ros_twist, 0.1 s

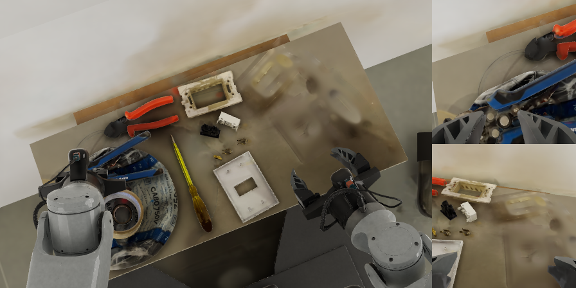R 261 -213 140, 81 11 -58, 15 -99 3, 79. L 413 190 102, 49 -5 -87, -28 -96 -10, 26. Camera 119 40 1276, 21 -8 -97, -36 -93 0

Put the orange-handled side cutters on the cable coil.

right_twist: {linear: {x: 0.000, y: 0.000, z: 0.000}, angular: {x: 0.00, y: 0.00, z: 0.00}}
right_gripper: {position: 0.079}
left_twist: {linear: {x: 0.013, y: -0.078, z: -0.003}, angular: {x: 0.29, y: 0.08, z: -0.60}}
left_gripper: {position: 0.026}
